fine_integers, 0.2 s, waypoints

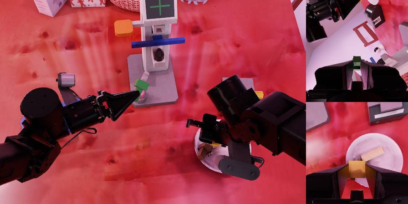R 261 -139 85, 27 14 -95, -16 -97 -19, 30. L 308 45 184, 46 -88 -5, 51 31 -80, 14. Camera 0 0 711, 48 1 -88, 2 -100 0
26145,-13885,8475,-29323,2824,-3828,2971,30759,4518,18355,1415,18561,-15013,1362

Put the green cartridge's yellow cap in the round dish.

25126,-17450,7752,-30452,2649,-4828,0,31831,3709,19080,-297,18300,-15407,0
